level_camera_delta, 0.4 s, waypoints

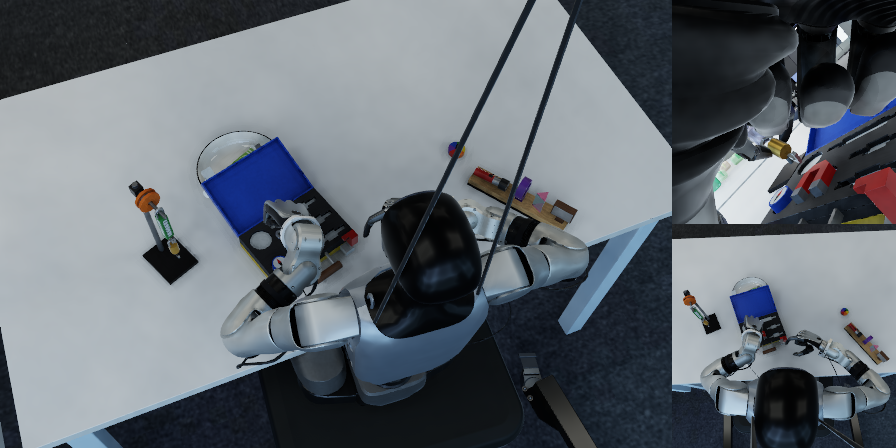R 79 1187 662, -61 27 -74, -78 -35 52, 42, tips -38 68 132, -37 123 131, -32 75 77, -47 78 73, -57 80 60. L -88 1213 693, -6 100 -3, -21 2 98, 15, tips 14 81 129, 12 110 128, 14 82 77, 29 84 75, 42 84 66. Camera 1305, 0 86 51, 100 0 0

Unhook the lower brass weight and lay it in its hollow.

R500500500500500500503t500500500i500499500 L535499510503482465485t500500500i500500500l500500500
